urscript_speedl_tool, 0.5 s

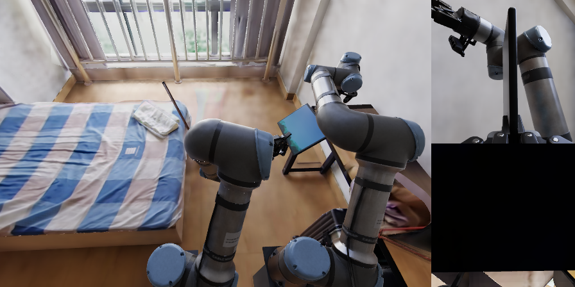R 596 765 860, 0 100 -1, -72 -1 -70, 88. L 327 678 604, 69 -63 35, -70 -71 9, 9. Camera 769, 1 77 63, 100 -1 0

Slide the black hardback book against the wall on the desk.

speedl(in_tool([0.052, 0.001, 0.000, -0.01, 0.00, 0.01]), a=5) # right
rq_move(0) # right
speedl(in_tool([0.000, 0.000, 0.000, 0.00, 0.00, 0.00]), a=5) # left
rq_move(254) # left
